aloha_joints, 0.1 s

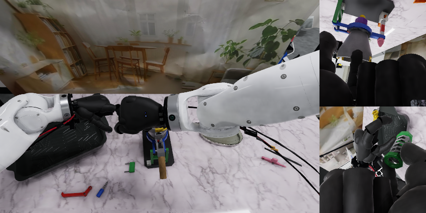R joints 37 -65 -55 -116 -37 16 -30, 389 66 318, 31 25 -92, -11 -95 -29, 22, tips -16 -132 185, -1 -165 193, -24 -135 99, -2 -129 88, 10 -129 84. L joints 60 -42 -57 -85 25 -46 -21, 458 143 222, -41 -58 -70, 80 -60 3, 34, tips -18 134 199, -4 172 191, -23 135 90, -9 132 79, 7 126 76. Camera 96 -11 705, 68 0 -73, 0 -100 1
[1.041, -0.738, -0.993, -1.480, 0.443, -0.799, -0.369, 0.36, -0.018, 0.134, 0.199, -0.004, 0.172, 0.191, -0.023, 0.135, 0.090, -0.009, 0.132, 0.079, 0.007, 0.126, 0.076, 0.654, -1.135, -0.967, -2.025, -0.644, 0.272, -0.529, 0.24, -0.016, -0.132, 0.185, -0.001, -0.165, 0.193, -0.024, -0.135, 0.099, -0.002, -0.129, 0.088, 0.010, -0.129, 0.084]

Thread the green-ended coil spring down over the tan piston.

[1.041, -0.738, -0.993, -1.480, 0.443, -0.799, -0.369, 0.41, -0.018, 0.134, 0.199, -0.004, 0.172, 0.191, -0.023, 0.135, 0.090, -0.009, 0.132, 0.079, 0.007, 0.126, 0.076, 0.724, -1.078, -0.936, -2.112, -0.529, 0.232, -0.407, 0.04, -0.016, -0.132, 0.185, -0.001, -0.166, 0.193, -0.024, -0.135, 0.099, -0.002, -0.129, 0.088, 0.010, -0.129, 0.084]
